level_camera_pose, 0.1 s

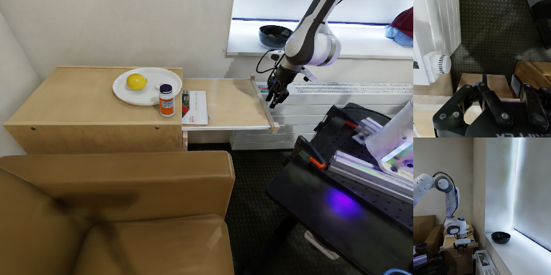R 312 518 738, -17 98 -4, 10 -3 -99, 44. Camera 503, 4 71 70, 100 -6 0
R578629434483598496510497401044

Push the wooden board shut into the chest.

R568630435483599498508500400044
